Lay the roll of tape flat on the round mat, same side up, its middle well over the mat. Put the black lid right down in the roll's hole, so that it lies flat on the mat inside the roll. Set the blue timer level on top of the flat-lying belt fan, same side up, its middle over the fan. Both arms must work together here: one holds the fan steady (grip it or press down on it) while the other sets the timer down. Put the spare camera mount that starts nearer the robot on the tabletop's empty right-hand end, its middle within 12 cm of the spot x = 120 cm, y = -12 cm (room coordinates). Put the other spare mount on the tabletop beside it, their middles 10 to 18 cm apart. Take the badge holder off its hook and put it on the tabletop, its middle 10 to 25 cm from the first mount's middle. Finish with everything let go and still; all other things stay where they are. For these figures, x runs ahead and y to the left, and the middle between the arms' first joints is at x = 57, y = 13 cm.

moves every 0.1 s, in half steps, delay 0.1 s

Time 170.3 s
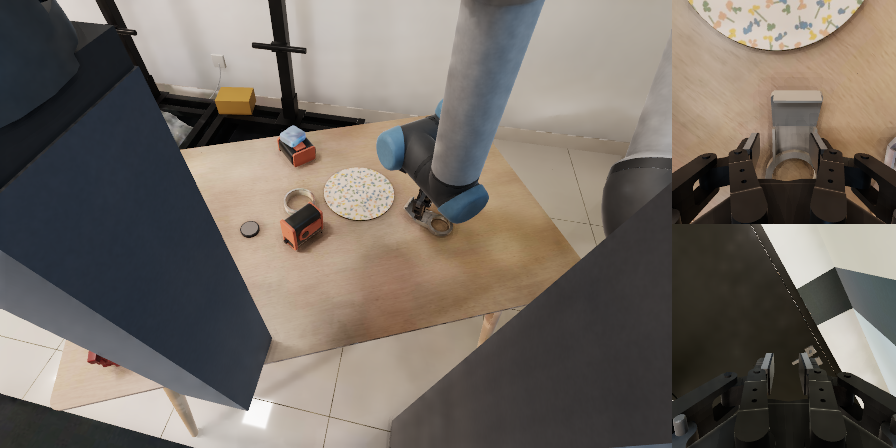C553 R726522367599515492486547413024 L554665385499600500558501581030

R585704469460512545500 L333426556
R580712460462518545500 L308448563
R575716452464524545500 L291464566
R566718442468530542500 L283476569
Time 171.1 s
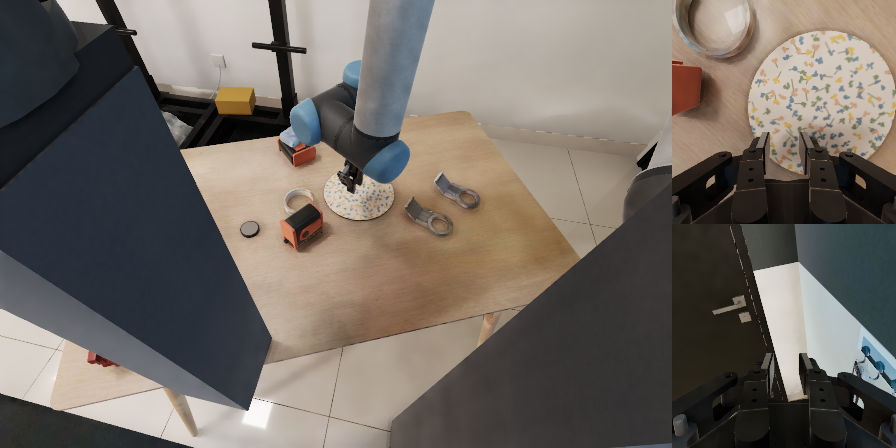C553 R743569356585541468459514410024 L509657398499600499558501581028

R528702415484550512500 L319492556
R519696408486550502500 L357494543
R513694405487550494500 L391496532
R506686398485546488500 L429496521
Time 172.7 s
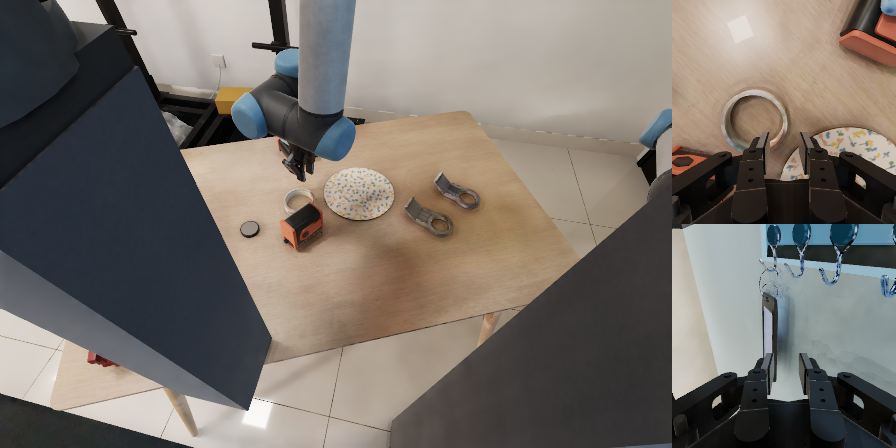C553 R745628323563525427425499434024 L480656407500600500558500581028

R505494505
R505494505
R503494505
R503494505
R503494505
R503494505
R516494500 L502510502
R529492496 L504522503
R549494484502498500500 L504554503
R564496474 L504586499
R561500468 L503596496
R553502465 L501598494
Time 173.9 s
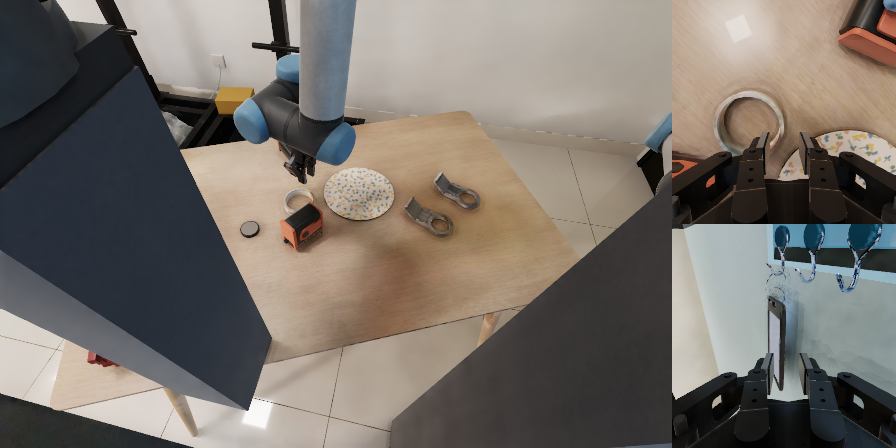C553 R751627321564525427425500434024 L481662408500600500558500581028

R543504467 L499584494
R534506470 L497570492
R525506477 L495552491
R516504484 L495538491
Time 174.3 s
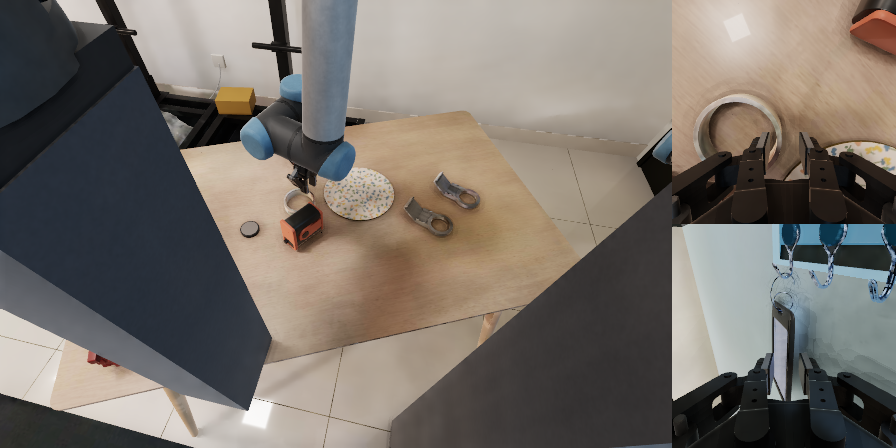C553 R756628317564525428425500434024 L481671408500600500558499581028

R511500493500500500476 L495524491498500502472
R508498501500500500476 L495516491498500502472
R507496505500500500476 L495508491498500502472
R507494507 L495504491
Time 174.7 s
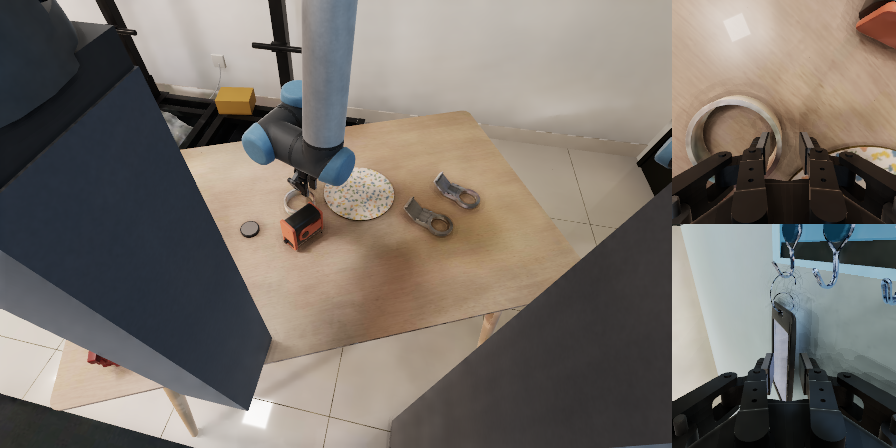C553 R757628316564525428425500434015 L481673408500600500558500581013

R505496505500498500485 L495504491500500500487
R503496505500498500493 L495504491500500500492
R504498503500500500493 L495504491500500500492
R502498502500500500493 L497504492500500502492
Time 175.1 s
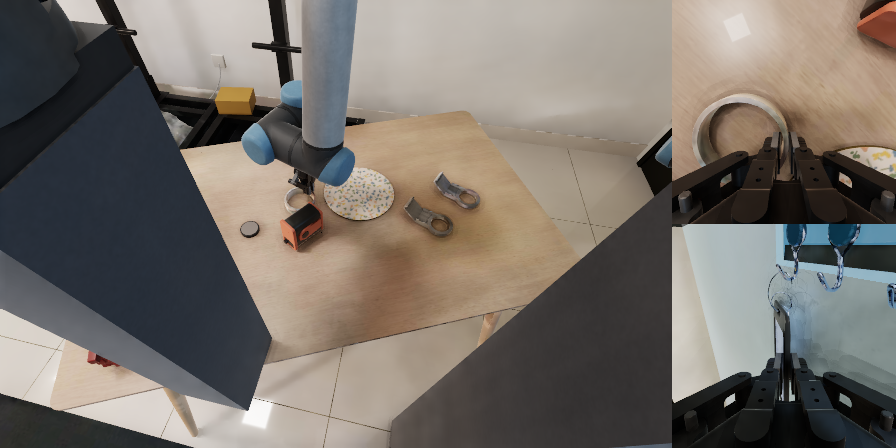C553 R758628317564525428425500433007 L481673408500600501558499581008

L497504492
L497506494
L497506494
L497504494
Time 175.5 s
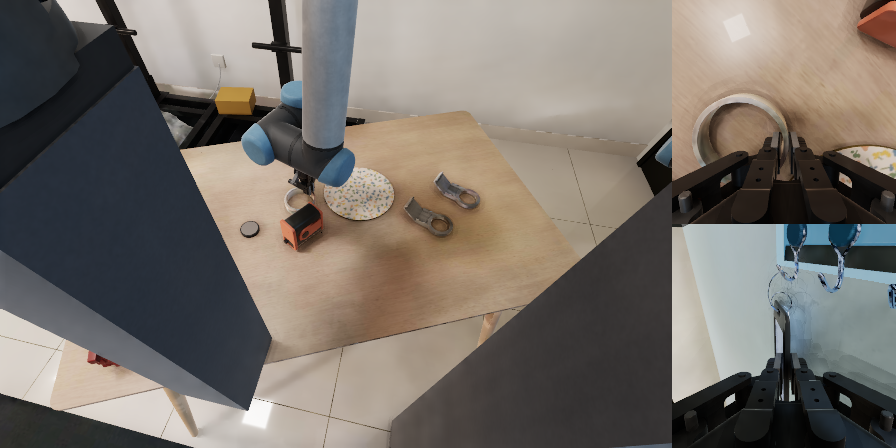C553 R758628317564525428425500434007 L481673407500600500558500581008

L497504494
L497504494
L497504494
L497504495
L497504495
L497504495
R500492500 L497490495
R500484502 L497476495
R497474504 L508442503
R495468505 L522412515
R490474515500498500493 L557404540
R487482522 L591408561
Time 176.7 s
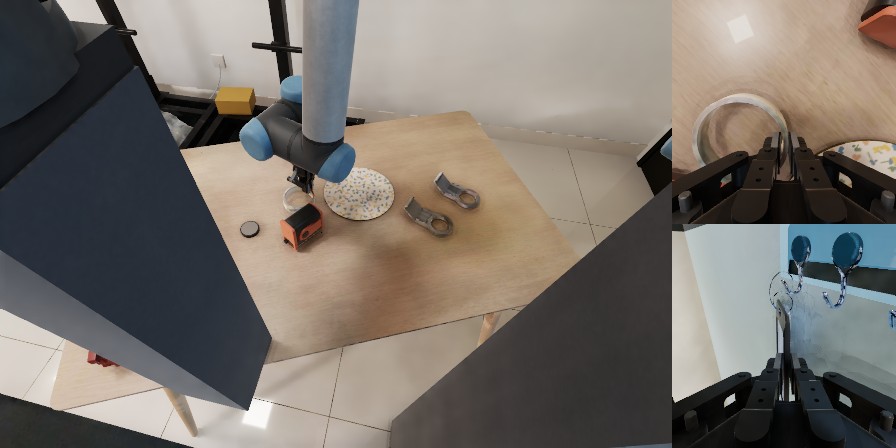C553 R758624318564525428425500434007 L482666407499600500558501581008

R484492530500494500493 L630432582
R483500536500494500493 L662452597
R479504548500492500493 L683470581
R476506559500490500493 L695480563
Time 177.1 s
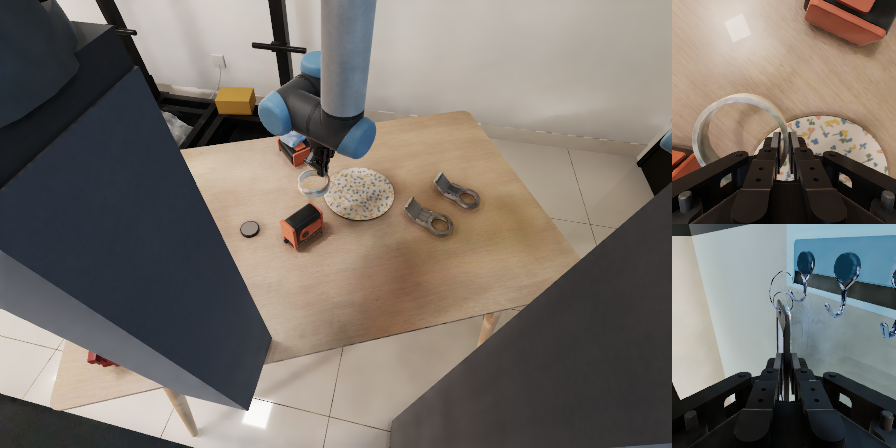C553 R757622322566526429427500432007 L497660416499600499558501581008

R467506580500486500493 L679506532
R460506600500484500493 L658528507
R461506592498484502493 L615556498
R465506580498486502493 L578578492
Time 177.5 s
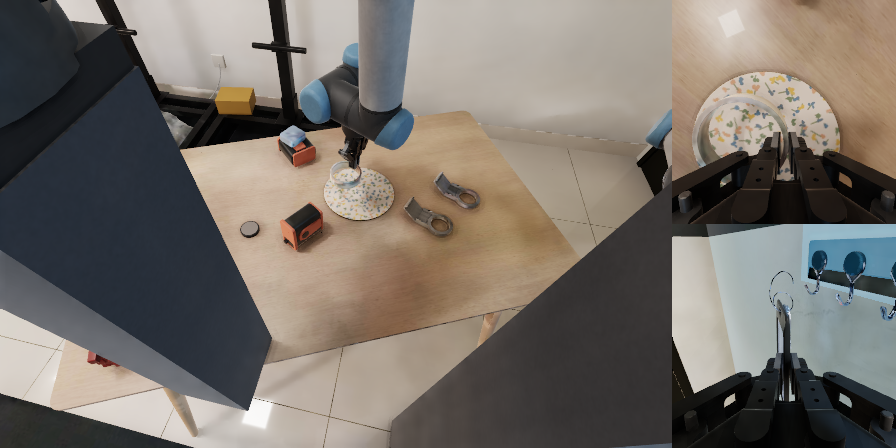C553 R754622331569526432430501429007 L515660419499600500558501581008

R473506553498490502493 L545572494
R482508532 L523562497
R488508515 L510544497
R491508505 L504530499
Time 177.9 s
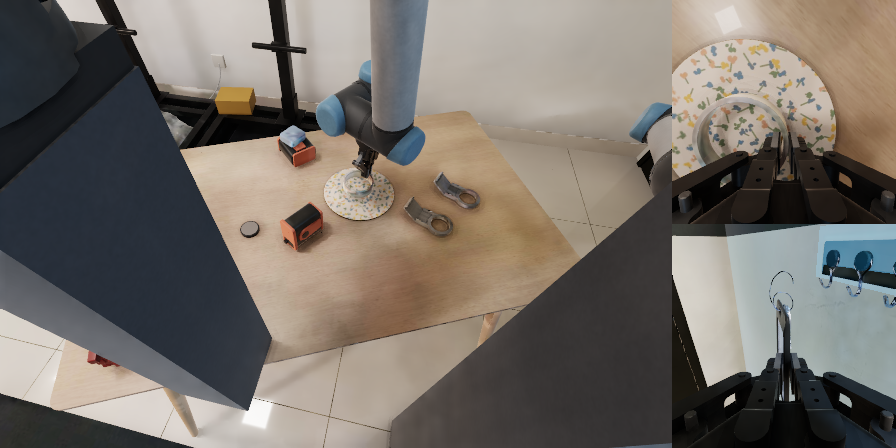C553 R751622339572526435433500426007 L522669419499600500558500581008

R492508499 L502520500
R494508497 L502512500
R494508497 L502508502500500500516
R494508497 L502504502500500500516
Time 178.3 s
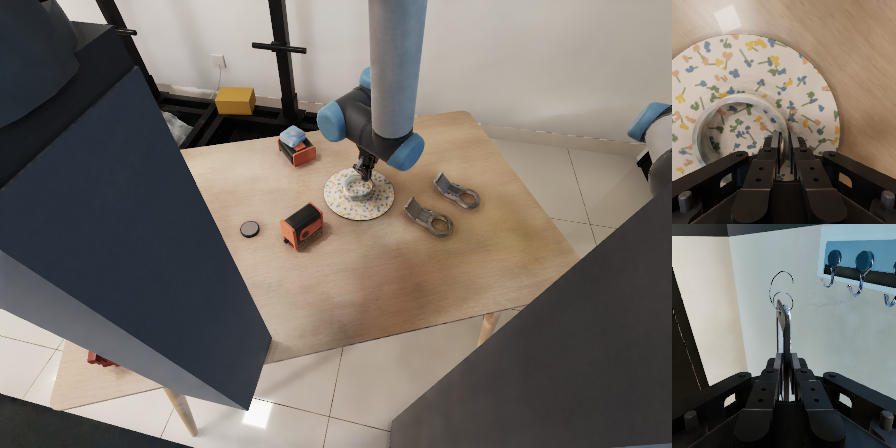C553 R751622339572526436433500425007 L523671418499600500558500581008

R494508497 L502502500500500500516
R494508497 L500502500500500500516
R495508495 L500500500500500498507
R495508495
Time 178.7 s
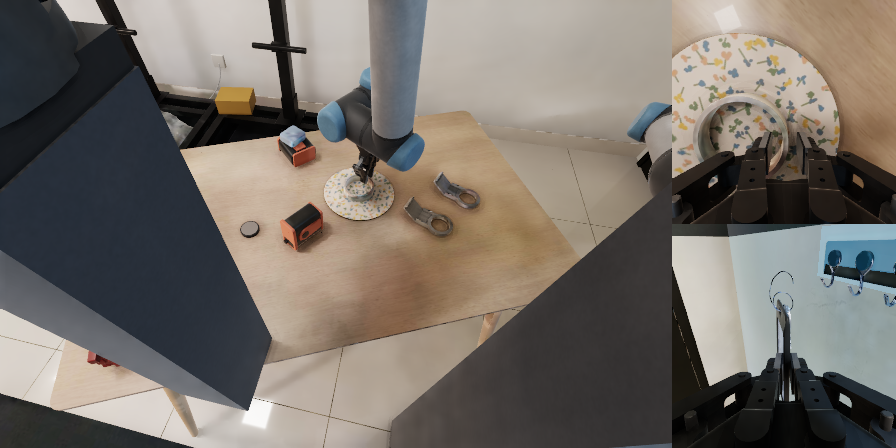C553 R751622340572526436434500425007 L523671419499600500558500581024

R495506495
R496504497
hold
hold
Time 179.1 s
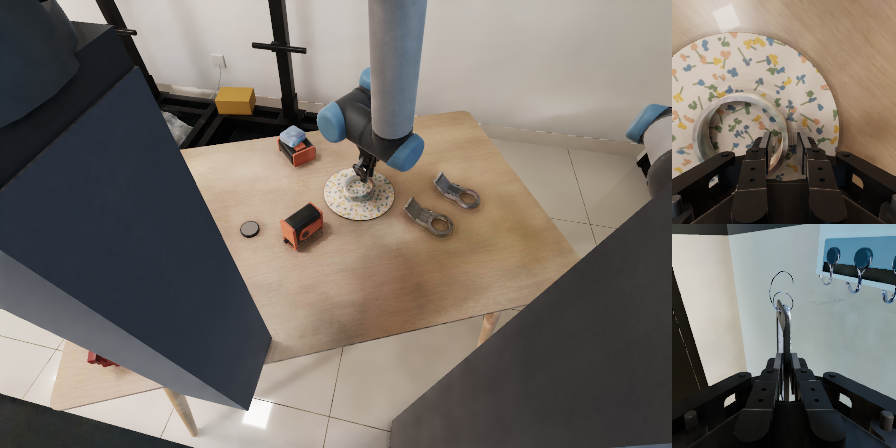C553 R751623339572526436434499425007 L523671419500600500558500581024

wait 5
R494500513502500498493 L500488500
R488502527502498498493 L500476500
R467512562512496498493 L488446498
R447522594523496495493 L480418499
R419538620541500494493 L443412492500500500540
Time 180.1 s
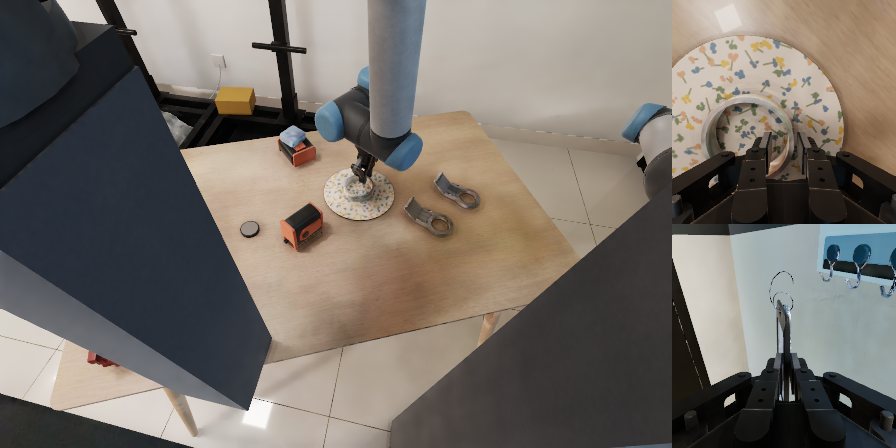C553 R748624343573526437434502425007 L521669417500600500558500581024

R395554635556506491493 L407414483500500500540
R375568634568516491493 L367434472500500500540
R359574628576526490493 L338452462500500498540
R347576612578536490493 L322468445502500498528
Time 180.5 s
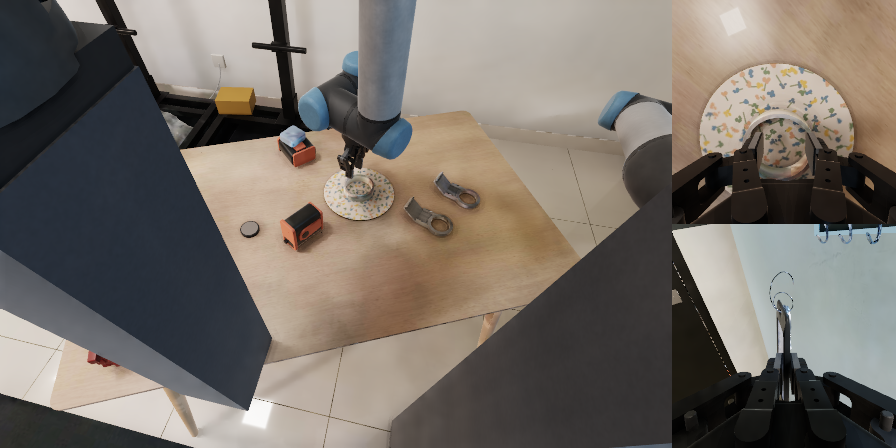C553 R735630359573538443433522429007 L508661414499600499558501581053

R339576599578546490493 L313478432502500498513
R331572584574554490493 L313484418
R325568571572562490493 L315486408
R320562558566570489493 L314490398
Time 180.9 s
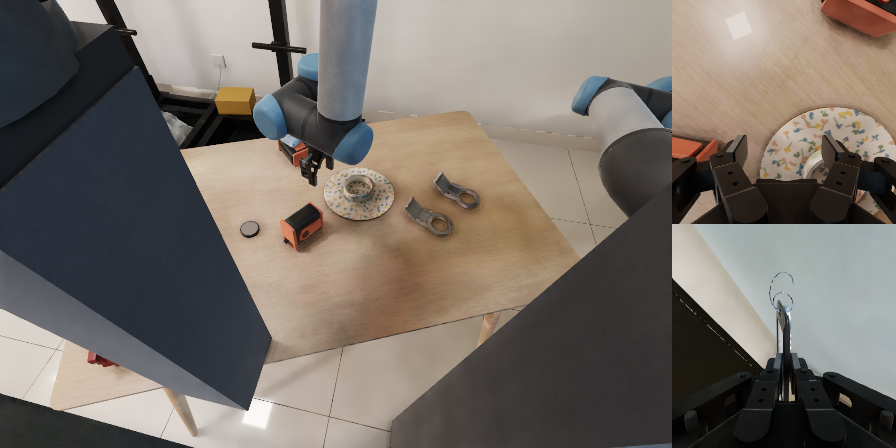C553 R719638370565552445424542450007 L488659407500600499558501581066

R316556548562576488493 L313494390
R312548535554580485493 L318496386
R311540527549584484493 L322496383
R308532518541588481493 L341496394
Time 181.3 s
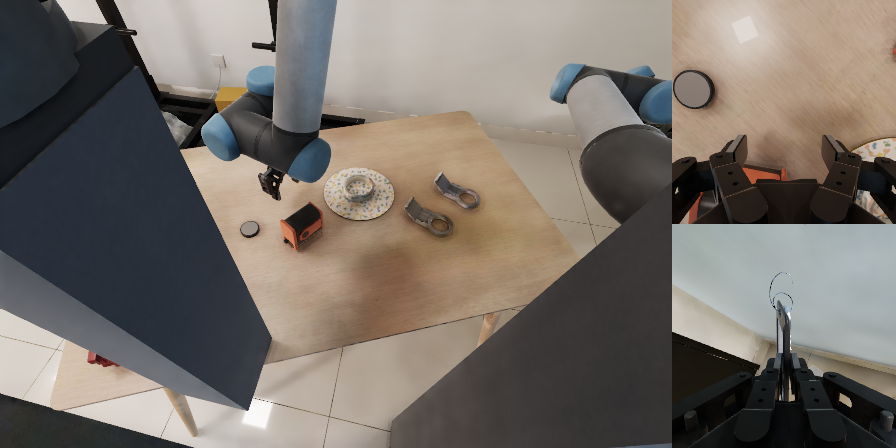C553 R694646377549565442417556493007 L463658392500600500558500581066

R307526510535592479493 L360496402
R308518504530594476493 L393496425
R307512498524596473493 L421498443
R307506494516598470493 L450498465
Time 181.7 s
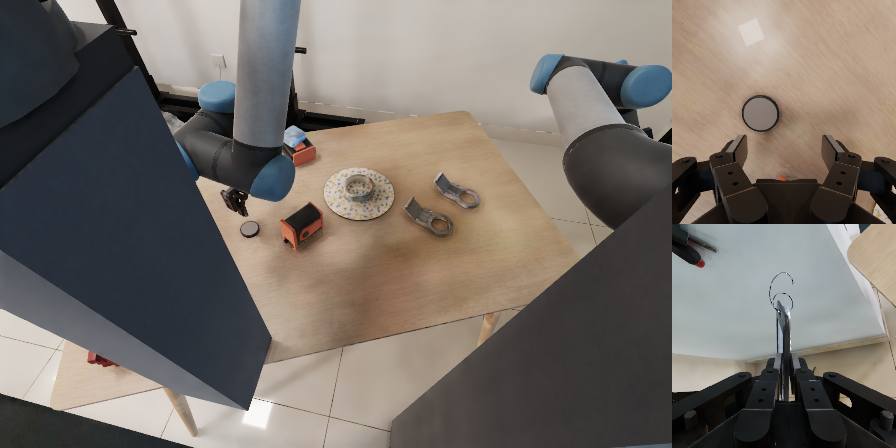C553 R671649378532571437427561532007 L447658381500600500558500581066

R308502490511598467493 L470500480
R310498486503600464493 L483500490
R313496483497600463493 L493500495
R315498481492598458493 L496498499
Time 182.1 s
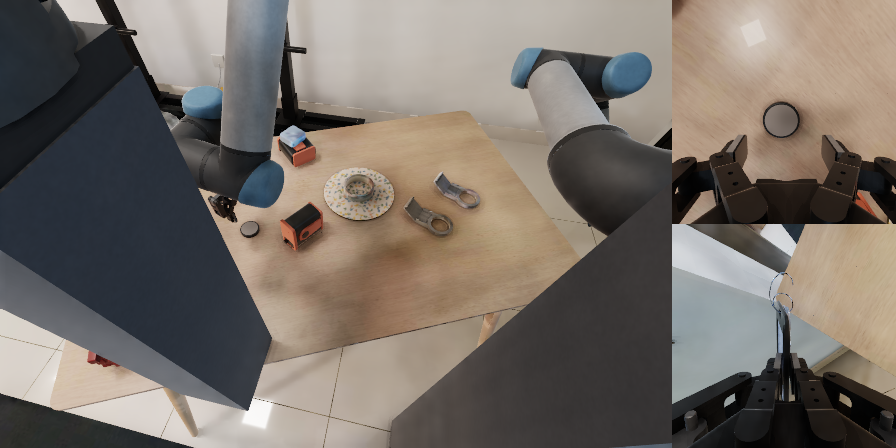C553 R651650377516571431451566557007 L444658379500600500558500581066

R315500481486598458493
R319516479480594453493
R323532480476592452493
R351564480475578458493
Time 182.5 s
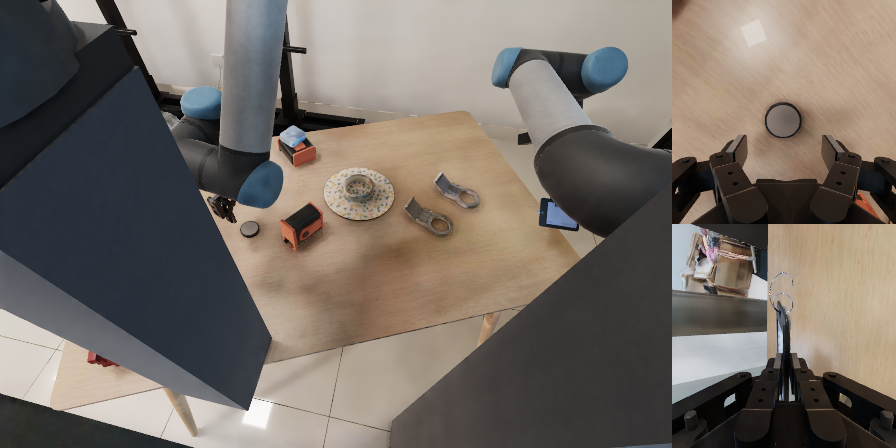C553 R626650374497565424495575566007 L443658378500600500558500581066

R379592482477564465493
R417598485483542476493
R449594491490526485494
R472572496495514491494
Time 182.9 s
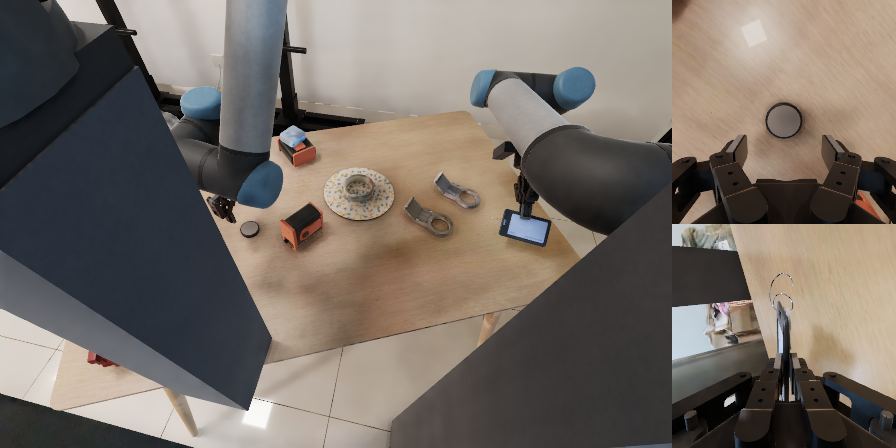C553 R613661371487559421521580556007 L443658378500600500558500581066

R486552500499508496494
R494534503
R497520506
R499510508
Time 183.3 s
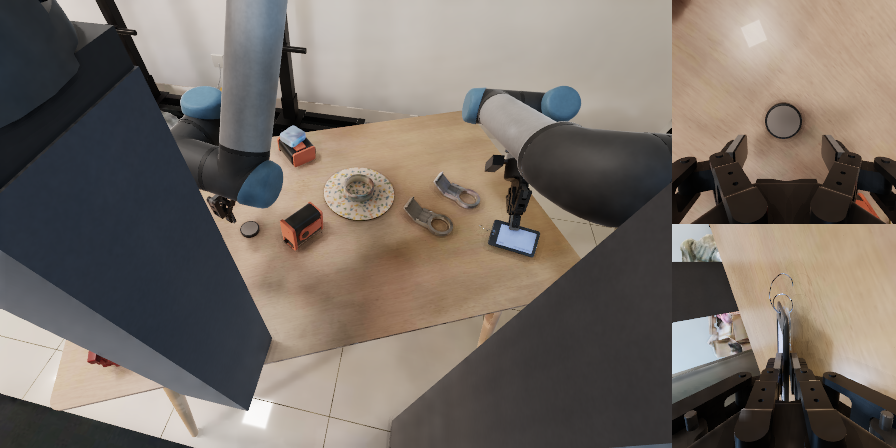C553 R611668370485559421524580555007 L443658378500600500558500581066

R499504508
R499500510500500500532
R499498510500500500532
R501496510500500500532
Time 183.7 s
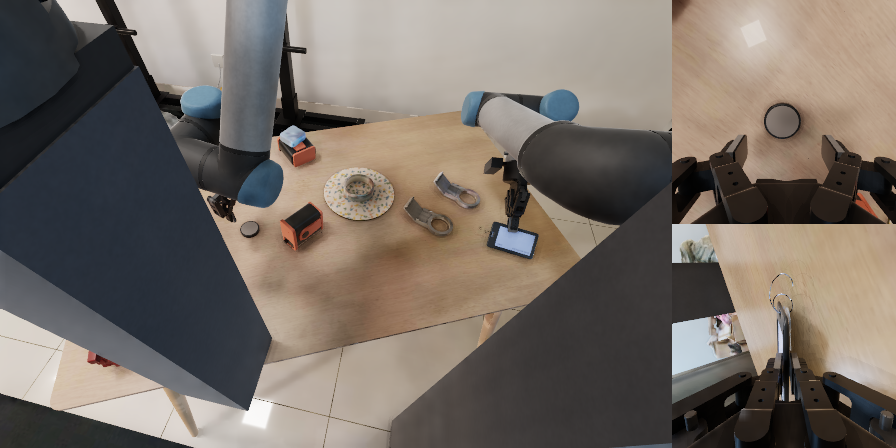C553 R611669370485559420524580555007 L443658379500600500558500581066

R501494510502500500532
R501494510502500500525
R501494510502500500510
R501496508
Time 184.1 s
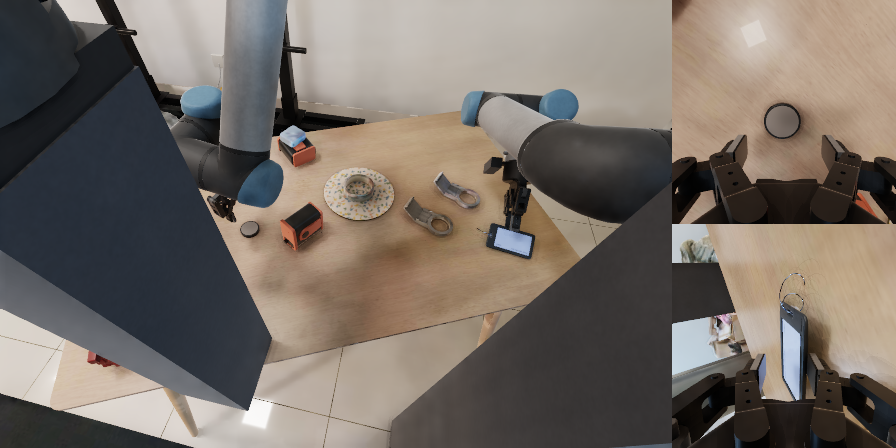C553 R611669370485559421524580555038 L443658379500600500558500581066

R501496506
R501496506
R501496506
R499496506
R499498506
R499498506
R501498506
R501498506
R501498506
R501496506
R504496515 L500514498
R507494523 L500526498
R512494532 L499558496
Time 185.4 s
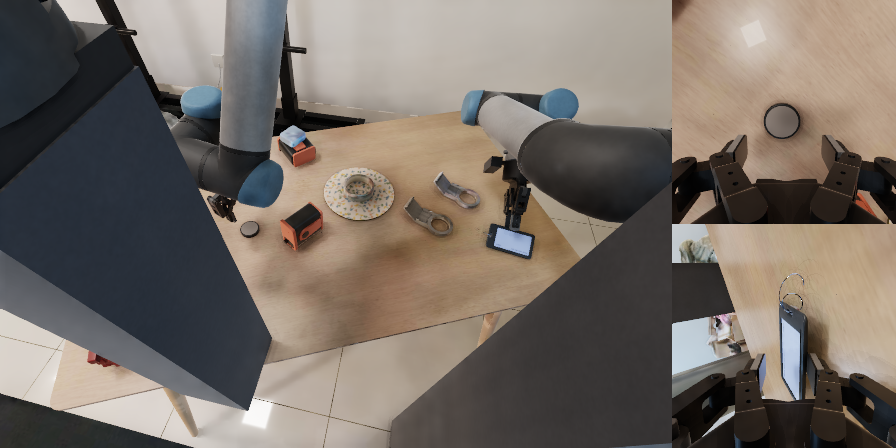C553 R611669371485559421524580555038 L443658379500600500558500581066

R515494538 L497588494
R520476545 L497598492
R521460551 L497598492
R523414554 L497580492
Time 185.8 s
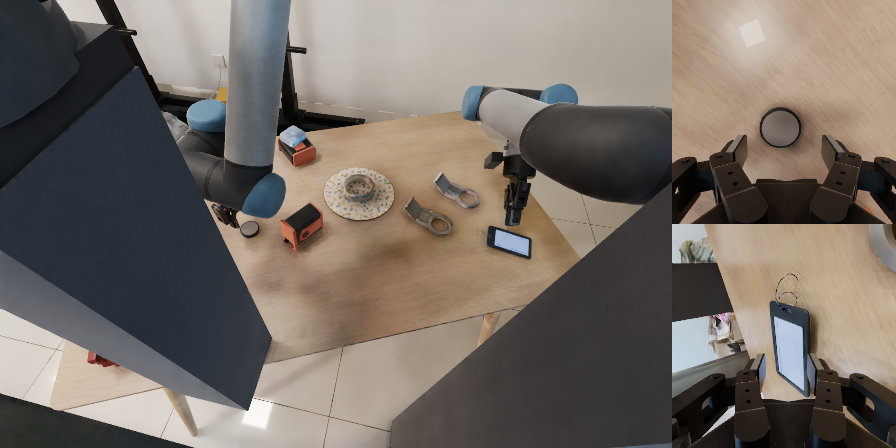C553 R613667376485559421524580555038 L443667379500600501558499581066

R525376554 L497564492
R524358550 L497544494
R520350545 L497532494
R517372537 L497522494
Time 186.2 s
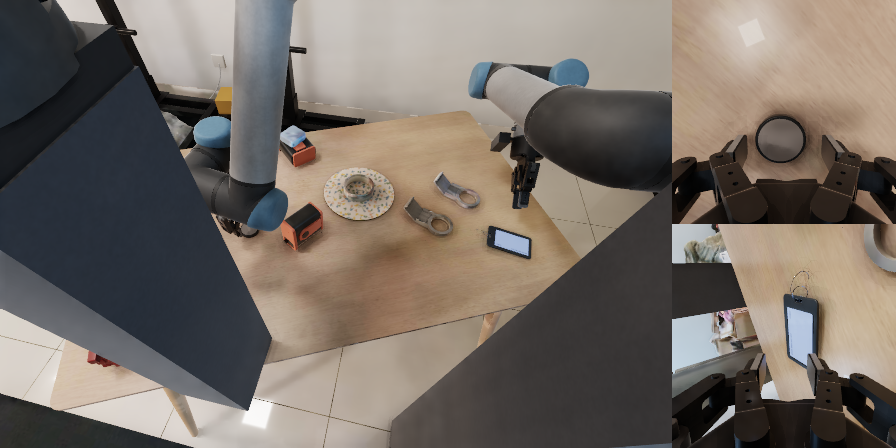C553 R615654382485559421524580555038 L443674379500600501558499581066

R513398526 L497516492
R510432517 L497510492
R506458513 L497508492
R505476509 L497504492498500500460
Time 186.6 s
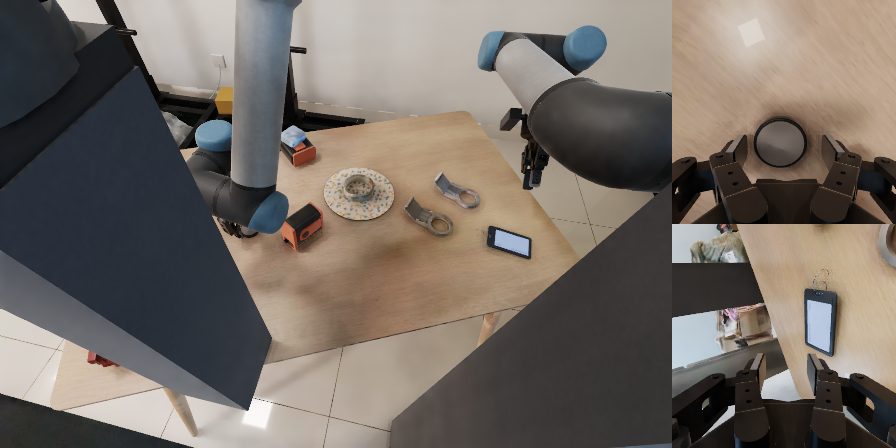C553 R616643384485559420524580555038 L443675379500600501558499581066

R503486506 L497504494498500500460
R503490506 L497502494498500500460
R503492506 L497500494
R503494505 L497500494498500502460
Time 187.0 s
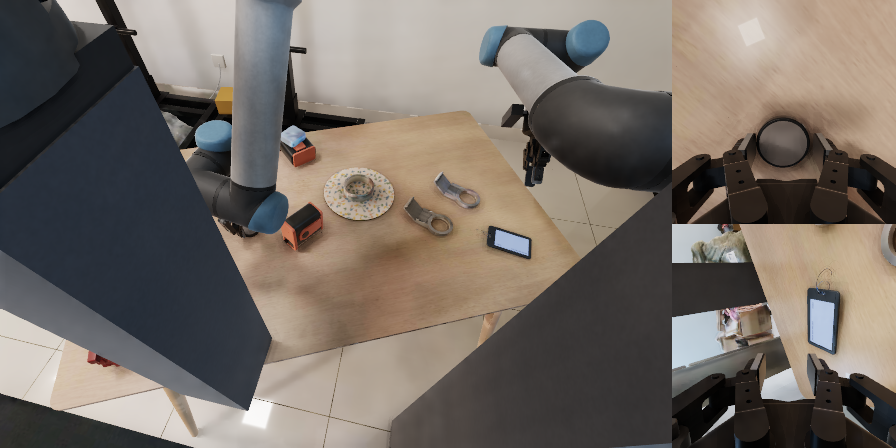C553 R616642384485559420524580555038 L443675379500600500558499581046

R503494505 L497496494500500502460
R503494505 L499496496500500502460
R503494505 L498496498500500500460
R503496505
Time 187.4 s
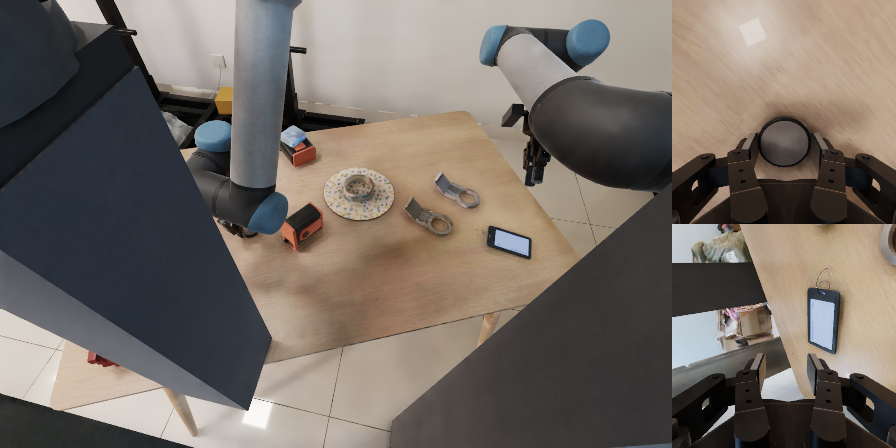C553 R617642385485559420524580555038 L443675378500600500558500581046

R501496504
R501496504
R501498504
R501498504
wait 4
